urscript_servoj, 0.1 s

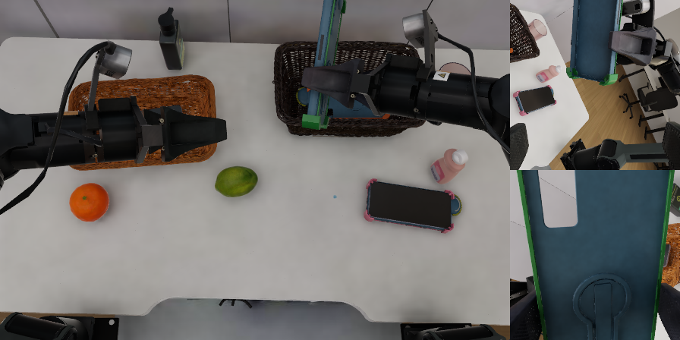R joints 7 79 -69 68 59 -28, 322 -89 388, 35 87 -35, 40 -48 -78, 80. L joints -11 70 -60 -74 64 26, 238 62 412, 23 -93 -28, -41 -36 84, 99. Camera 3 1 907, 35 0 -94, 2 -100 1
servoj([0.1258, 1.3786, -1.1960, 1.1926, 1.0310, -0.4905]) # right
rq_move(51) # right
servoj([-0.1892, 1.2190, -1.0441, -1.2962, 1.1246, 0.4563]) # left
rq_move(2) # left

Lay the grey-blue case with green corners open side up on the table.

servoj([0.1981, 1.2923, -1.1604, 1.2821, 1.0242, -0.4286]) # right
rq_move(156) # right
servoj([-0.2125, 1.2350, -1.0609, -1.3811, 1.1444, 0.4094]) # left
rq_move(0) # left
